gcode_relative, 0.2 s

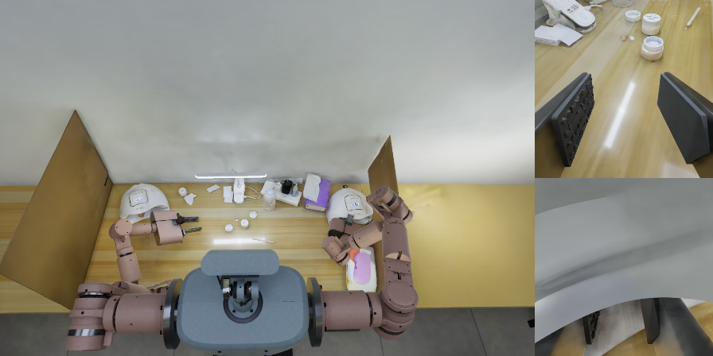R 505 -452 25, 81 -30 -50, -35 -94 0, 22. L 449 233 69, 33 -80 -50, -93 -37 -2, 46. Camera -182 -35 1380, 55 -3 -83, -2 -100 2

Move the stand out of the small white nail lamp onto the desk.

T1 G91 G1 X0.0 Y0.0 Z0.0 A0.0 B0.0 C0.0 S15.9
T2 G91 G1 X9.1 Y-50.9 Z-0.2 A4.3 B1.5 C-5.8 S46.0
